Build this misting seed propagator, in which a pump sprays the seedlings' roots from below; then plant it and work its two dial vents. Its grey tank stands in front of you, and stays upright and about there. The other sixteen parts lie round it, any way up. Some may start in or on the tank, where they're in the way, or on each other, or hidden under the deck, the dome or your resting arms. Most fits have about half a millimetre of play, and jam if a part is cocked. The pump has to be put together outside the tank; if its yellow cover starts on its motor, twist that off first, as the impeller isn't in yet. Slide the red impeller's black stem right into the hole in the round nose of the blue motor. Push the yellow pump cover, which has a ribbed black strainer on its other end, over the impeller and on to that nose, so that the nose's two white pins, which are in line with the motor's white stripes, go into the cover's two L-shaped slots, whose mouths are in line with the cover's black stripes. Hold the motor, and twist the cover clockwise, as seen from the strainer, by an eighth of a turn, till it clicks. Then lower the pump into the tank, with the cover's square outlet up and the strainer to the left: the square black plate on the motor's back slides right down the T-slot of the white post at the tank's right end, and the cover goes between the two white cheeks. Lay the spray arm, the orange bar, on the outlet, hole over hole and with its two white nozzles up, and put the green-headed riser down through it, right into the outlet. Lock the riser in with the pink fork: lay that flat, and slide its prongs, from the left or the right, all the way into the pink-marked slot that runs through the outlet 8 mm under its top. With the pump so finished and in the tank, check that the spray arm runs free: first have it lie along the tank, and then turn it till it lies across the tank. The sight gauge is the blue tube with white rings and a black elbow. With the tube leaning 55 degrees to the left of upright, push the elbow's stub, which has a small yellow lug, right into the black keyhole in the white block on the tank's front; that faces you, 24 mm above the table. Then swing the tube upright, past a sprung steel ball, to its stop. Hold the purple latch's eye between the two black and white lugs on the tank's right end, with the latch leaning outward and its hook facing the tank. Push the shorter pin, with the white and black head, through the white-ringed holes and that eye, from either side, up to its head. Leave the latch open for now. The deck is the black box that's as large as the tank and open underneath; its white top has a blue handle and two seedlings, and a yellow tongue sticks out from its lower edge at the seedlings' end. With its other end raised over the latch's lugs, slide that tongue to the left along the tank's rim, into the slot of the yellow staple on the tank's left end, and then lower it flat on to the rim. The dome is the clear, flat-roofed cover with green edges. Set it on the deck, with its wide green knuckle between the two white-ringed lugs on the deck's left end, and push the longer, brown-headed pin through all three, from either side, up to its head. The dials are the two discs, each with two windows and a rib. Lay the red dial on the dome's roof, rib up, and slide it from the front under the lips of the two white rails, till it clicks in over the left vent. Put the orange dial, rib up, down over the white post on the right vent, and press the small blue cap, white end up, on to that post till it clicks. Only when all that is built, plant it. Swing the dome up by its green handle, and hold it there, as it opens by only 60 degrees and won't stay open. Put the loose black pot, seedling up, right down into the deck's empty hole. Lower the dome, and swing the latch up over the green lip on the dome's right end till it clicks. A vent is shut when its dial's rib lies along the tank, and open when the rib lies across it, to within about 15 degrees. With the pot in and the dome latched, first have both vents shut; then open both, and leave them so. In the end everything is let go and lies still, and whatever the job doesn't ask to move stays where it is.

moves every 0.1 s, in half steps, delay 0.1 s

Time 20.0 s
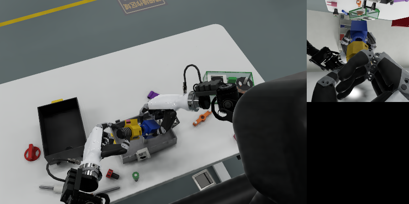C556 R497699362436545438428493569040e602673341 L480684351580515559440507580029e436663243

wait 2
L483520494498508514490
L466540489493514527490
L452552487489516534490
L454550487490516532490
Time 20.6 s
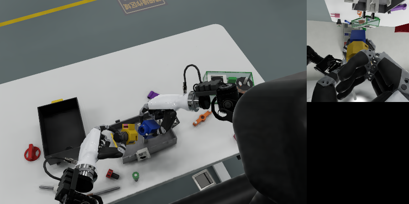C556 R497699362436545438428493569040e602673341 L477690349581526552445503584029e434660243

L451550488490514532490
L451550488490514532490
L470528495494508519490e487476508
L474522496494508517490e489480509
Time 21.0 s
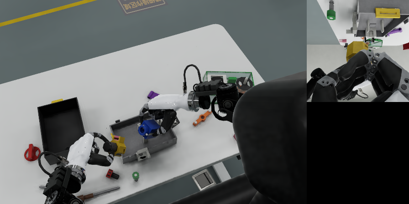C556 R497699362436545438428493569040e602673341 L468700347578548541455498589029e431654243

L470524495494510519490
L469528492494508519490
L482518496496504511490
L486514498497504510490
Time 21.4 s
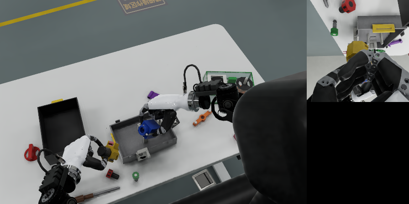C556 R497699362436545438428493569040e602673341 L464704346574557534460497592029e429652245

L485516495496506511490
L485516495497506510490
L486512498498504508490
L488510498498502508490
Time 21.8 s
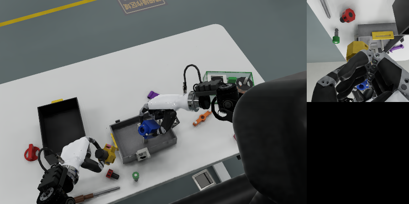C556 R497699362436545438428493569040e602673341 L462707345572563530464496593029e429651245

L490508497498502506490
L489510496498502506490
L489510496498502506490
L490508497496502505490
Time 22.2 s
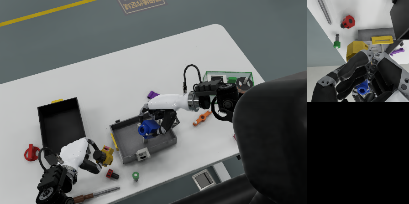C556 R497699362436545438428493569040e602673341 L460709344570566529465495594029e429651246

L494506498
L496502501
hold
hold
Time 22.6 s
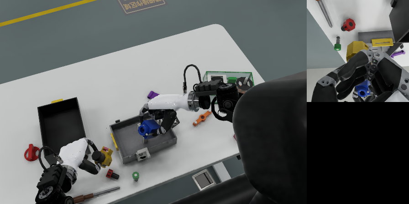C556 R497699362436545438428493569040e602673341 L459710344569567527466496594029e428651246

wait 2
L483520493496508513490
L466540487491514527490
L459542489491514529490
L466532493493512523490
L475526494494510517490
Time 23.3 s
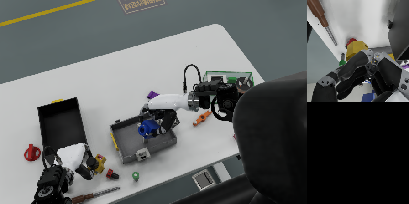C556 R497699362436545438428493569040e602673341 L453718342557580516476497597029e428650248

L488514498499506510490
L492512499499504508490
L490514499497504510490
L489514496497504510490
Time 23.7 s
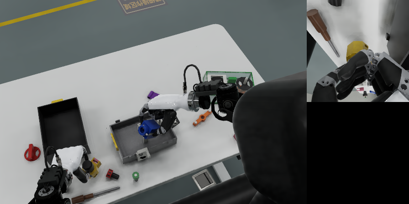C556 R497699362436545438428493569040e602673341 L450721341551585513480497598029e428650249

L492510499498504508490
L494510498498504506490
L496508501
L494508498499504504490
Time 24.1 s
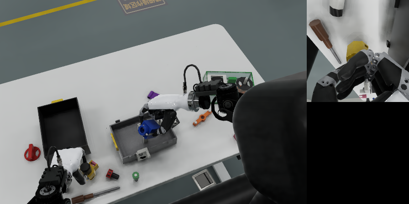C556 R497699362436545438428493569040e602673341 L448723340548587510483498598029e428650250

L494508498498504506490
L494506498
L497504501
hold
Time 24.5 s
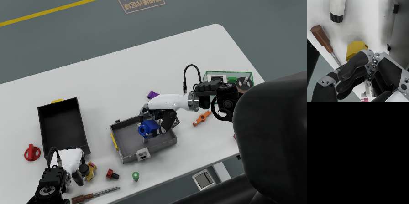C556 R497699362436545438428493569040e602673341 L447725340546589509484498599029e428650250

hold
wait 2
L502504501498500499490
L500508500
L500508500497500497490
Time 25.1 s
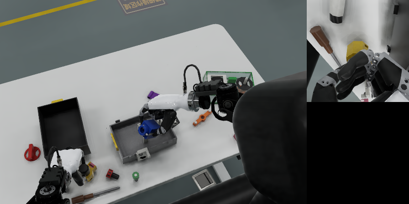C556 R497699362436545438428493569040e602673341 L447725340546589508484499599029e428651250

L500510500
L500510500497500497490
L503508499
L500508500497498497490
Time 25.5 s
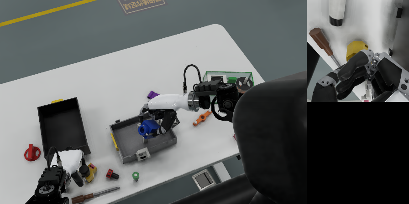C556 R497699362436545438428493569040e602673341 L447727340547588506485501599029e428651251

L500512500497498495490
L500510500
L502504501
hold
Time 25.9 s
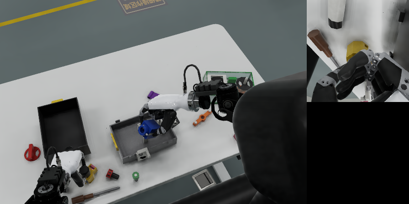C556 R497699362436545438428493569040e602673341 L446728340549587506484502599029e429652252

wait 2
L501500498498500499530
L498498499500500500530
L498498499500500500521
L498498499500500500505
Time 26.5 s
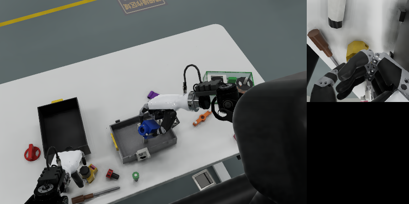C556 R497699362436545438428493569040e602673341 L447728340549587506484503599048e428651252

L498460499
L498418499
L491436501
L490478499
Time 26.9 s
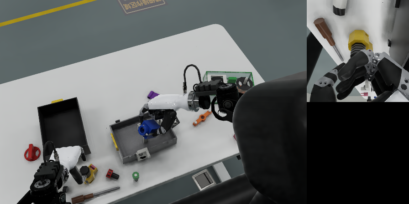C556 R497699362436545438428493569040e602673341 L447718340550587506484503599048e427648251

L494500498
hold
hold
L512508502501512509500
L527516502503522516500
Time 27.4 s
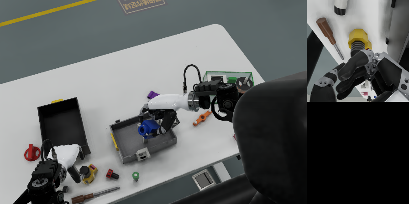C556 R497699362436545438428493569040e602673341 L447719340548588505485503599048e427647250

L540518507505528516493
L541518509505528518493
L541516509505528518500
L543516510505528516500
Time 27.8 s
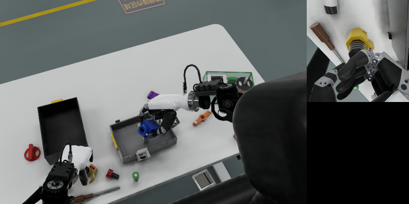C556 R497699362436545438428493569040e602673341 L453724340534594498506500600047e427649254

L527508507504516508500
L523508505502514507500
L522510505503516511500
L527510507503516511500
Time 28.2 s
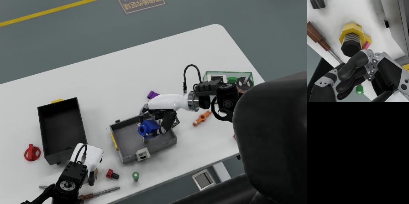C556 R497699362436545438428493569040e602673341 L458726341526596496519499598046e428650256

L517504506503510505500
L515504505501508503500
L511506504502510507500
L513506504502510507500
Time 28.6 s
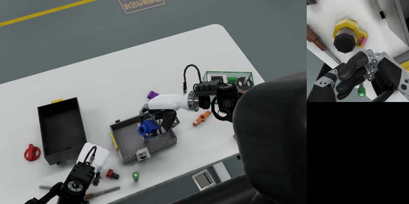C556 R497699362436545438428493569040e602673341 L461728341521598495526499597046e429651258

L513504504501508504500
L514504502501508504500
L514504502501508504500
L511504504501506503500
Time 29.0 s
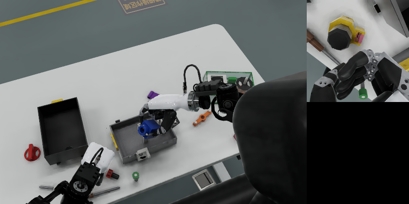C556 R497699362436545438428493569040e602673341 L463729342517598495531500595046e429652260

L507502504
Le498492508
Le498492508
L498494506
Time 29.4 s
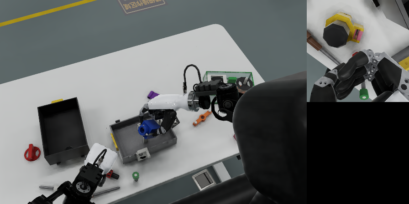C556 R497699362436545438428493569040e602673341 L464729342517598495533500594046e429652261

L497496503
hold
hold
hold
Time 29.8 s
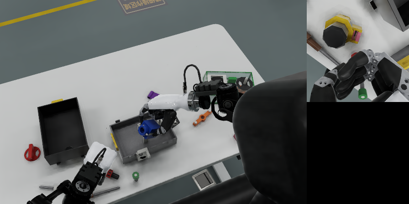C556 R497699362436545438428493569040e602673341 L464729342517599495532499595046e429652261

hold
L503512499
L503522499
L503526497
L504522499
L504518499
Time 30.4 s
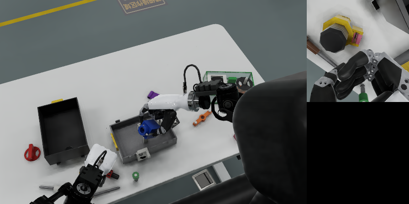C556 R497699362436545438428493569040e602673341 L464733342516599495532499595046e430653262

L504512499e500494513
L503510499e500492515
L498504508
L499508504
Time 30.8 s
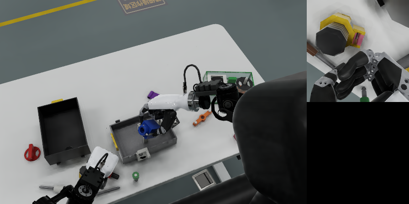C556 R497699362436545438428493569040e602673341 L464735342517598495533499595046e430653263

L502510501
L502508501500502500460
L504506501500502500460
L504504501500500500478
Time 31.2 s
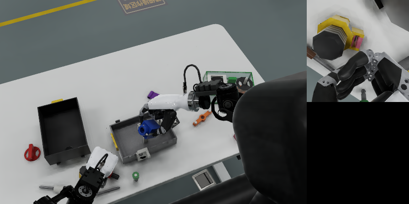C556 R497699362436545438428493569040e602673341 L464736342517599495533499594026e431653264

L503504499500500500478e499494510
L503504499498500499478e499494510
L501502498
L501502498
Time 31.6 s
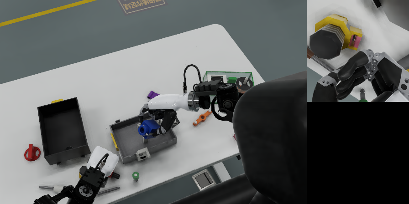C556 R497699362436545438428493569040e602673341 L465736342517598495533499594026e431653265

L501502498
L501502496
L501502498
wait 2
R502496501490500499490 L505476510502502501490
R503492499480502498490 L508448521506504502490
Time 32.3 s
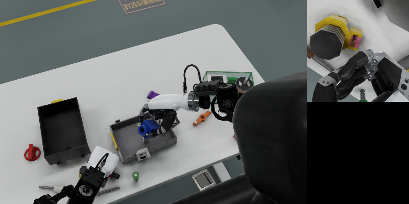C556 R497699362437543436427495568040e602673341 L465736342517598494534500594026e430652265

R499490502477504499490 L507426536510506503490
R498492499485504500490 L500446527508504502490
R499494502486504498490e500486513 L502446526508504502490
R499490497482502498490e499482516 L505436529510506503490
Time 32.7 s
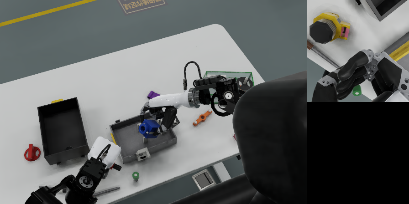C556 R497697361435534432429506570040e600673342 L467725346515599497537497593026e429648266

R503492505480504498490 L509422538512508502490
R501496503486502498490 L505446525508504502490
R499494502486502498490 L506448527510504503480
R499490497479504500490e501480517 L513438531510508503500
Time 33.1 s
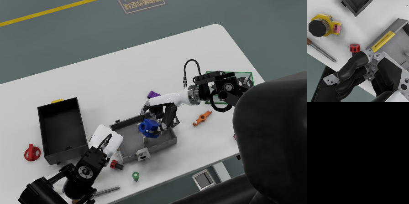C556 R498696361435527429430515570040e600670344 L469714351514599502540493591000e428644267

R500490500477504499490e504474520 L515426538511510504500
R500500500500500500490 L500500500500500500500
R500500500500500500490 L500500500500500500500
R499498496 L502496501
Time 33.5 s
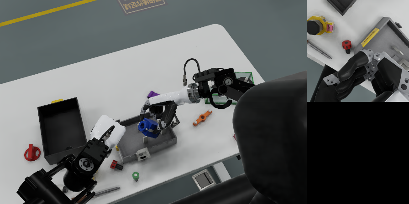C556 R497695360434521428431520569040e600668346 L470711353513599502543493590000e427642269

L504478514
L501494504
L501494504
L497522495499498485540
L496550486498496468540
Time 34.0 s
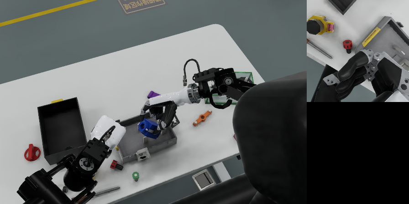C556 R497695361434520428431522569040e600668346 L471709354517598504544489589012e427643268

L488566477494492467530
L488560479492494472510
L494546486495496477505
L496524494498496487500
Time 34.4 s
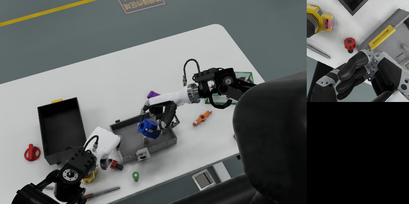C556 R497695361434520428431522569040e600668346 L470720351536593501538484591038e428647265

L497520495499498489500
L499518496500498487500
L498522493497498489500
L499518496499498489500
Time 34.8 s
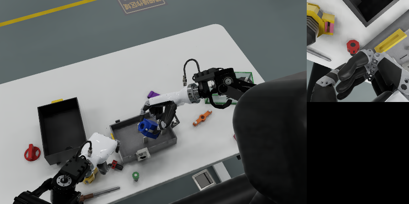C556 R497695361434520428431522569040e600668346 L469725349544590500535482592038e429650264

L498514499501498492500
L499512497500498494500
L500508500500498494500
L501510498500498494500
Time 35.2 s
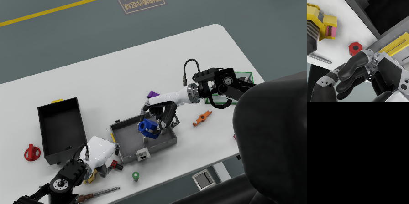C556 R497695361434520428431522569040e600668346 L469727348549587501533481592038e430652263

L501510498500500494500
L500506500
hold
hold
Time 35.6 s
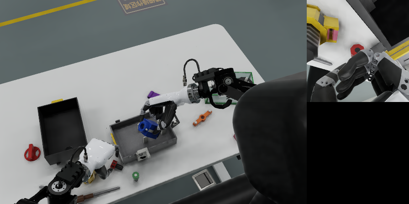C556 R497695361434520428431522569040e600668346 L469729348551586500533481593038e431653263

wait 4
L497512503
L496520505
L497524503
L499520502
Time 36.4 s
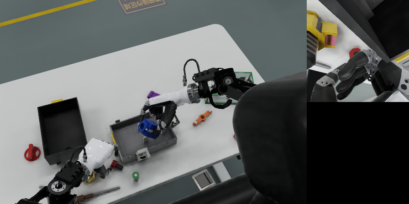C556 R497695361434520428431522569040e600668346 L468732349552586501532480593038e432655264

L499516502
L500510500
L500510500
L499512502
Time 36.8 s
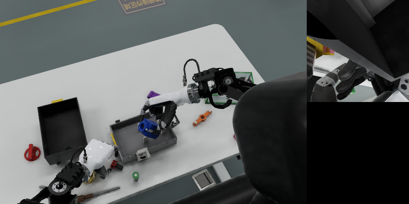C556 R497695361434520428431522569040e600668346 L468734350552586501532480593038e433657265

L499512502
L497512501
L498508499498498499460
L501504498498498499460
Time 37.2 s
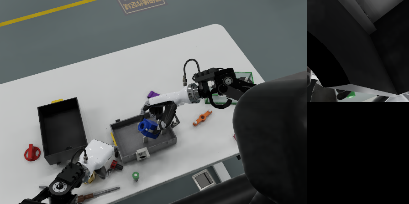C556 R497695361434520428431522569040e600668346 L468736350552585501532480593026e434658266

L500502500500500500478
L500502500500500500478
L501502498499500502478
hold
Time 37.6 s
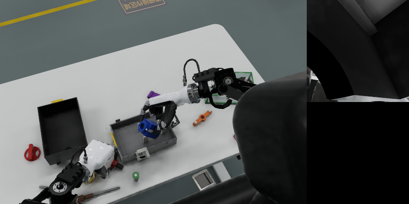C556 R497695361434520428431522569040e600668346 L468736350552585501531480593026e434658266

hold
hold
hold
R501500503490504499490 L499472502
R502498507481506500490 L501442504502502501490
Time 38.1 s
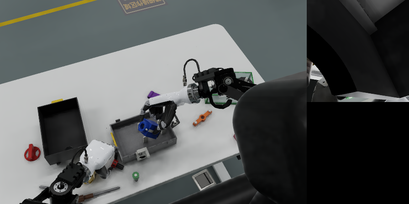C556 R498695361433519428432524569040e600668346 L468735349551586499532482593026e433656266

R501498511479508501490 L500418513
R499500508487506500490e505482512 L497446510
R500500506485504500490e505476516 L501448515505502504490
R505500512482506498490 L507438523507504504490
